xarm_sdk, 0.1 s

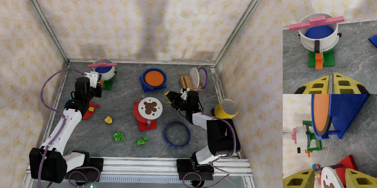R 386 -158 109, 64 66 -39, -17 -37 -91, 31. L 394 245 224, 83 -12 -54, -15 -99 0, 0. Camera -108 11 995, 50 -1 -87, 1 -100 2
right.set_servo_cartesian([386.0, -157.9, 109.4, -113.0, -7.0, -41.0])
right.set_gripper_position(285)
left.set_servo_cartesian([393.6, 244.9, 223.8, -179.9, -57.0, -8.5])
left.set_gripper_position(0)

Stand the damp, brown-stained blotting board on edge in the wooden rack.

right.set_servo_cartesian([310.9, -154.7, 88.5, -108.6, -1.6, -18.8])
right.set_gripper_position(303)
left.set_servo_cartesian([393.5, 244.9, 223.8, -179.9, -57.0, -8.5])
